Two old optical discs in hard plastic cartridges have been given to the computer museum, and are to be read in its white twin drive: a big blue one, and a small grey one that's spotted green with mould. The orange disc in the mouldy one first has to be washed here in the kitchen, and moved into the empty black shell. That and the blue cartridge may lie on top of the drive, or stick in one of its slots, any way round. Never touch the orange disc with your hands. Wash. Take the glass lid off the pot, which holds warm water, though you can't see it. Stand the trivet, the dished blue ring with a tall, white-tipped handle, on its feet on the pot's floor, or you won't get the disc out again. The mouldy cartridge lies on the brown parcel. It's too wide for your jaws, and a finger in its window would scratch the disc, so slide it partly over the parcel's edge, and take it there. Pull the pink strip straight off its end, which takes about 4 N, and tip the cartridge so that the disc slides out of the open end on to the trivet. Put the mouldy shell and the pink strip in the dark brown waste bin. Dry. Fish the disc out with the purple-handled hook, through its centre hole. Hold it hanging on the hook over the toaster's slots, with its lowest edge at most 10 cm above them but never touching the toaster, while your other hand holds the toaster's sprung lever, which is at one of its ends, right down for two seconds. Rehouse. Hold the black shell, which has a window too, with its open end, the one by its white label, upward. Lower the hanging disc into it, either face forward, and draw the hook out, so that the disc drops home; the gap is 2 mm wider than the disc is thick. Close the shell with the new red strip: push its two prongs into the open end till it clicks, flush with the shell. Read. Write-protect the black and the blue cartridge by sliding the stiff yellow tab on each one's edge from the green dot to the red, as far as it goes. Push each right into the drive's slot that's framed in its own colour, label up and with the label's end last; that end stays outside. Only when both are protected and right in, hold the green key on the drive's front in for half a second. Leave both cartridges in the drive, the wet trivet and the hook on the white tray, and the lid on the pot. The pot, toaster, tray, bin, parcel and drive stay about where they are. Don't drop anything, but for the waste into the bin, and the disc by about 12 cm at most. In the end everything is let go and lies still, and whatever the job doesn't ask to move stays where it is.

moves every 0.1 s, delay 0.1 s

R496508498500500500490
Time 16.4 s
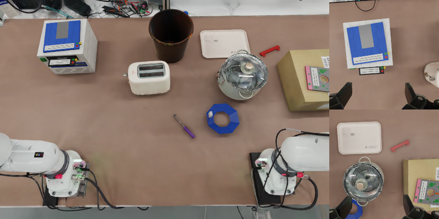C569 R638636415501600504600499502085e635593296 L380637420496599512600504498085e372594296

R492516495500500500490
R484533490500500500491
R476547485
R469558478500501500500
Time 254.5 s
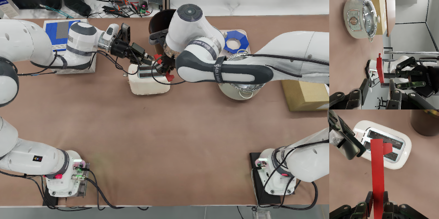C569 R500688368482598506586513549020e611597300 L484684381593521469520402494035e382601314

R489498511501497501490
R489498511501497501490
R490499510501497501490
R492500508
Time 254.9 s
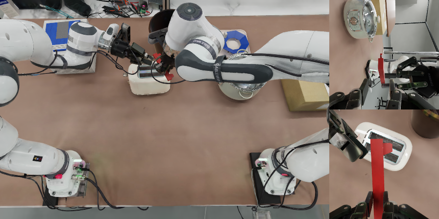C569 R499687369481598506585513551020e611598301 L484684381593521469520402494035e382601314

R495501505
R497501502
hold
R501499499
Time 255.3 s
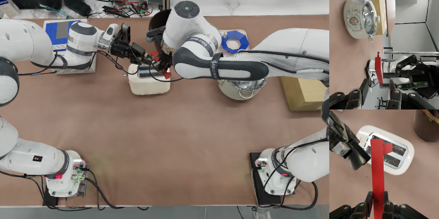C569 R497687371481598506584513552020e609599303 L484684381593521469520402494035e382601314

R503498498
R503498499
R503499499
R503499499
R503499499
R503499498
R503499498
R503499498
R503499499
R503499499
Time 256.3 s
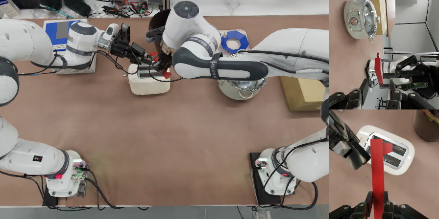C569 R497687371481598506584513552020e609599303 L484684381593521469520402494035e382601314

R502500499
R502500499
R502501499
R502502499
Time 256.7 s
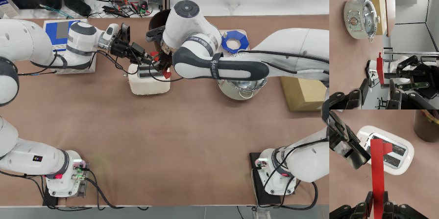C569 R497687371481598506584513552020e609599302 L484684381593521469520402494035e382601314

R501502499
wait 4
L505500494
L510500490499500499500
L514502488
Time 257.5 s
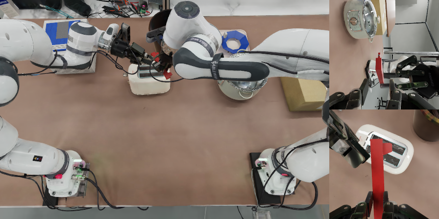C569 R498687371481598506584513552020e609599302 L485684381593521468520402494035e382601314

L516503489
L516506491
L516508493
L515509495
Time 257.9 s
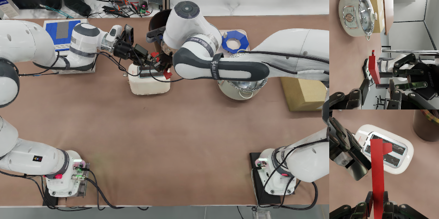C569 R498687371481598506584513552020e609599302 L488683378592519467518402495035e382601314

L515510496
L511509498
L508508499
L505507500
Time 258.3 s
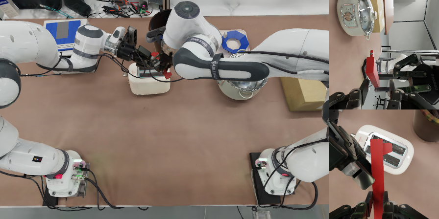C569 R498687371481598506584513552020e609599302 L491684376592519467518402495035e383601314

L504507501
L503506500
L502505499
L500503499501499500465
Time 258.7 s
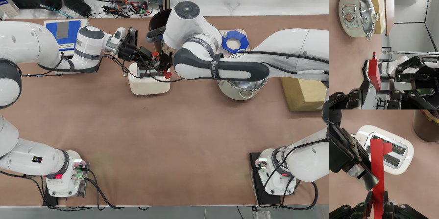C569 R498687371481598506584513552020e609599302 L493685377593520468519402495035e384601314

L499501500502499500465
L498500500502500500465
L498499500501500500480
L498498500501500500491
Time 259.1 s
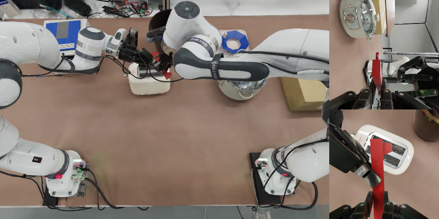C569 R498687371481598506584513552020e609599302 L493686377593520469520402495009e384601314

L498498500501500500492
L499498500501500500492
L499498500
L499498500
L499498500
L499498500
L499498500
L499498500
L499498499
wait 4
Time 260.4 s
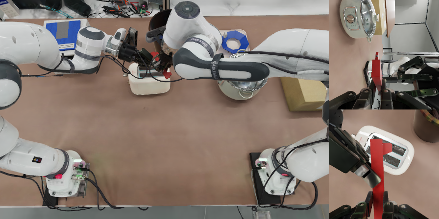C569 R497687371480598507584513552020e609599302 L493686377593521469520402494009e384601314

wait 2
R501501500500501500521
R501501500500501500521
R501501500500501500521
R501500500500500500512
